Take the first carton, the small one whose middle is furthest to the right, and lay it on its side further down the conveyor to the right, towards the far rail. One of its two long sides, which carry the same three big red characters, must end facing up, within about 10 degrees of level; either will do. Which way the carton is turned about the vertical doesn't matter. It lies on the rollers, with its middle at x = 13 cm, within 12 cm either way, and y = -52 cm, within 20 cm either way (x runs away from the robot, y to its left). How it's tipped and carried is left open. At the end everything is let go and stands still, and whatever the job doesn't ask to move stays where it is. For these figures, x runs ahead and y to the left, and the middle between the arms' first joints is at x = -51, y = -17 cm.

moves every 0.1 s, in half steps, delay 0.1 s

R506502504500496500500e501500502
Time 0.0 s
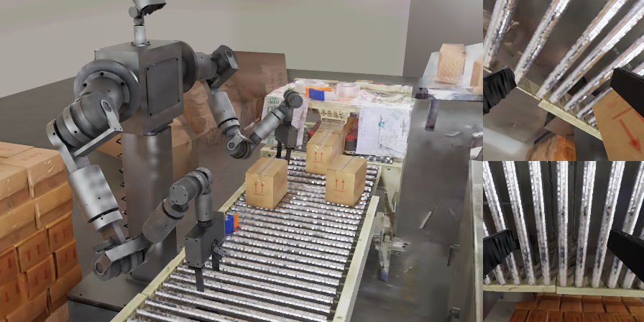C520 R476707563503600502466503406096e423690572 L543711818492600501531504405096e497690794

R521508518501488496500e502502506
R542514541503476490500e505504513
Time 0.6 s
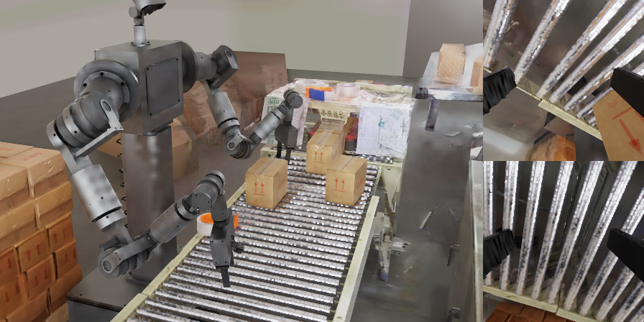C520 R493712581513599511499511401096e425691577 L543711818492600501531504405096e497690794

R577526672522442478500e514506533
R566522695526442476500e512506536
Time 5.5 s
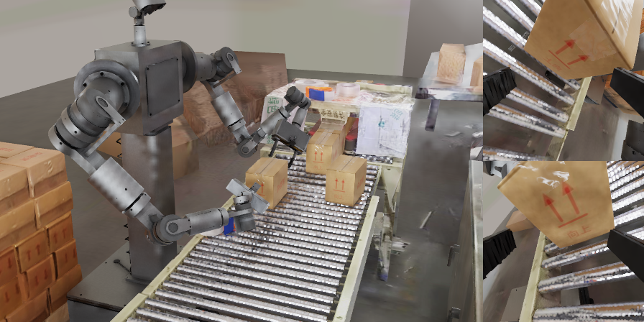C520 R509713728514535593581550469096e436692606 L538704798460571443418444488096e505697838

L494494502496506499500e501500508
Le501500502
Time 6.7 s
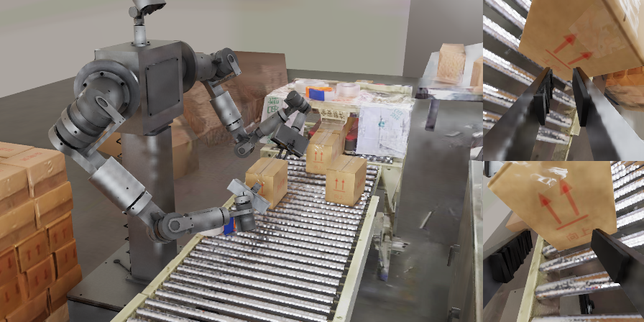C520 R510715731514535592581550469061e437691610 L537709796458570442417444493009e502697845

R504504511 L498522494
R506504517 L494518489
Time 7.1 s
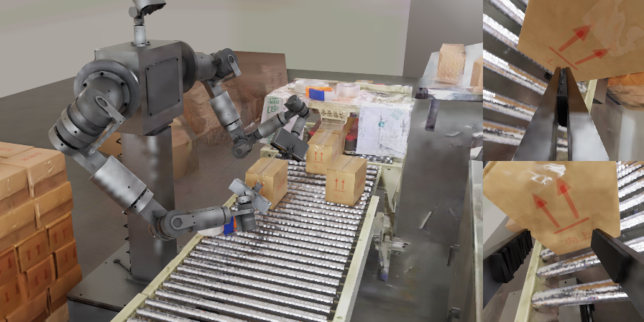C520 R511716734514535592581550469061e438690613 L536714794457570442417444494000e499698845

R507502519 L495516485
R507502519 L493508486
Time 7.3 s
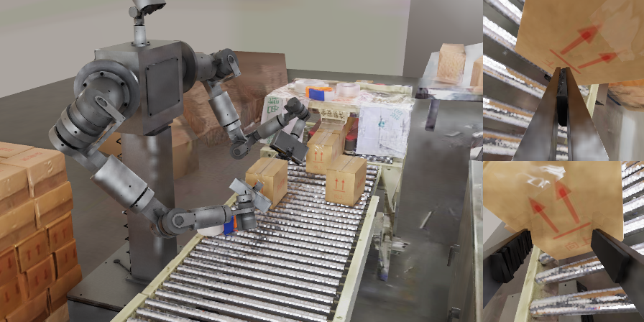C520 R512716736515535592581550468061e438690615 L536716792457570442417444494000e498699845

R509502520 L492504482
R505500515 L493502486
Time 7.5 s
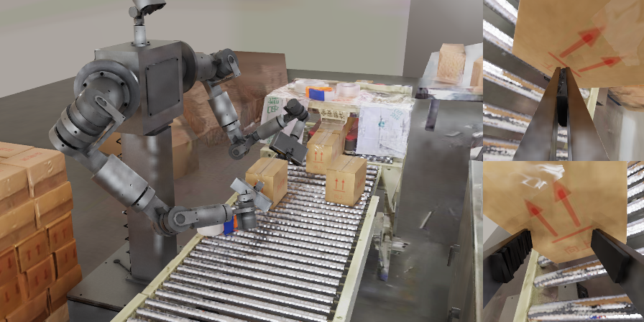C520 R513717739515535592581550468061e439689618 L535717790457570442417444494000e497699844

R503498509 L495502491
R503498508 L497500492
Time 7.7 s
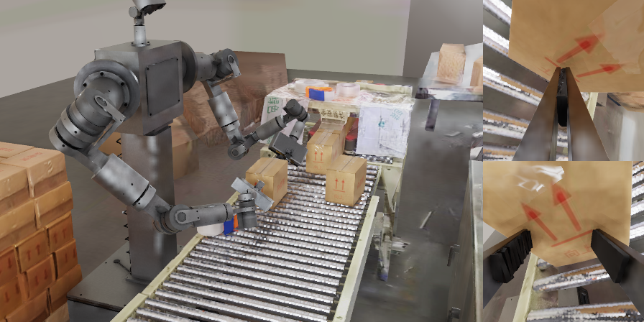C520 R513717740515536592581550468061e439689619 L534717789457570442417444494000e496699843

R503500508 L497500492
R502496506 L498498494
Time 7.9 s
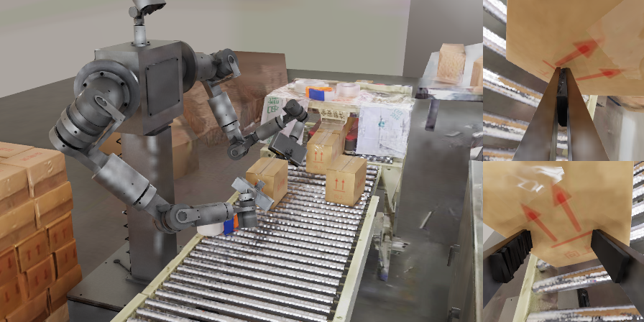C520 R514717740515535592581550468061e440688620 L534717788457570442417444494000e496699843

R501492502 L499494498
R501486502 L499486498
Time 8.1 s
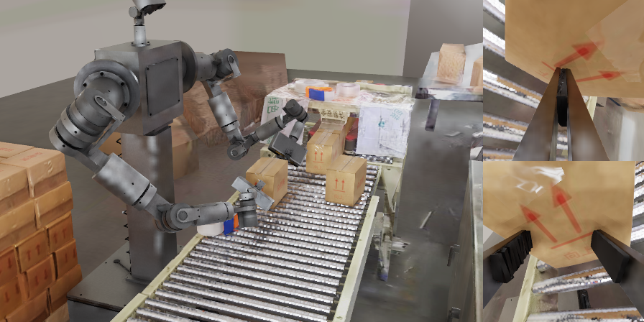C520 R514716741515536592581550468061e440688620 L534717788457570443417444494000e496699842

R501480502 L499480498
R501474497 L500476494
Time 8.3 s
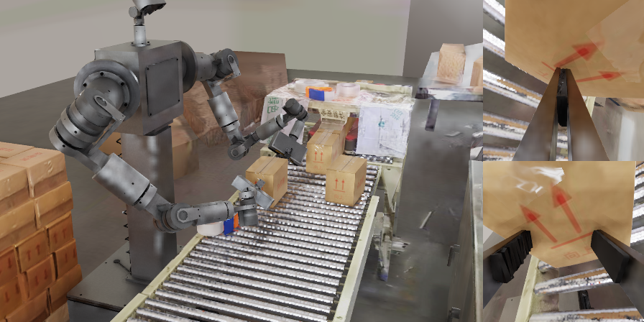C520 R514715741515536592581550468061e440688619 L534715788457570443417444494000e497699842

R502472493 L501474489497502497500
R504474492498498501500 L501474489496502495500e509496501
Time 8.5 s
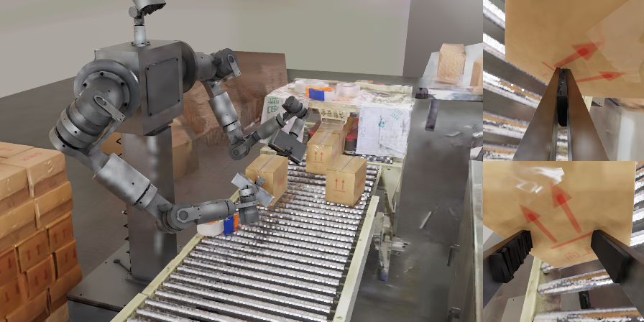C520 R514712740514536592581550468061e441687618 L534712787457570442417445494000e498699841

R504472492 L501474489497500497500e509496501
R504470492497498499500 L501474491497502497500
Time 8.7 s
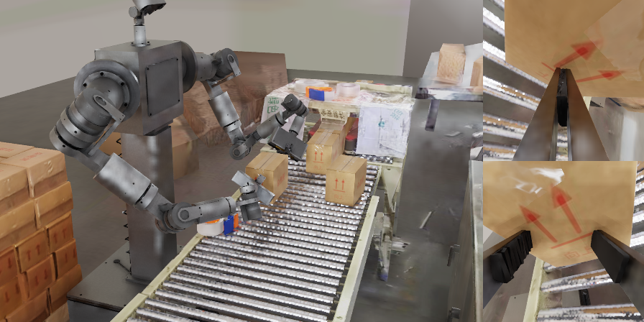C520 R514710739513537592581550468061e443687617 L534709786458570442416446495000e499699841

R502480495 L500482494
R504492499 L501494496
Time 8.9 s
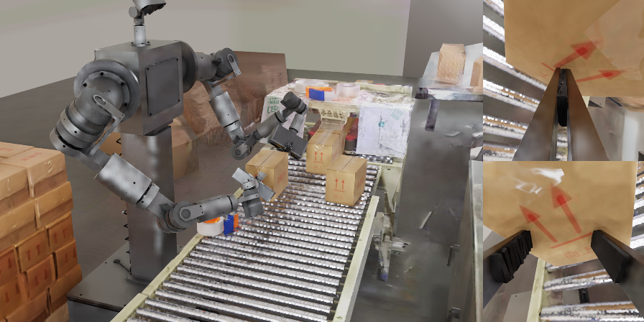C520 R514707739513538592581549468061e444686616 L534707786459570441416447496000e500698840

hold
hold
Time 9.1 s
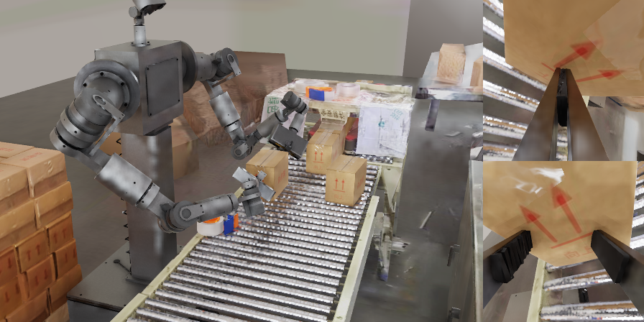C520 R514707738513538592581549468061e444686615 L534707786459570441415447496000e500698840

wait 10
R502492489499500498500 L500494487497500497500
R505488479496498495500 L500490475496500495500
R507490477496498495500 L499490473496502495500
